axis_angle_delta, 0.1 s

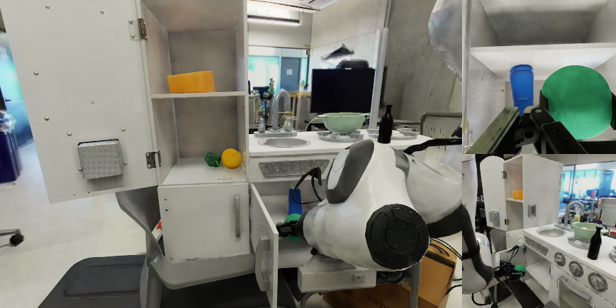R 673 92 84, 84 -20 -51, 23 97 0, 52. Camera 235 394 411, 93 -29 -25, -30 -95 -3

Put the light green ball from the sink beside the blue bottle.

position: 0.4 0.3 -0.2; rotation: -0.24 -0.72 0.65 0.7; gripper: 1.2
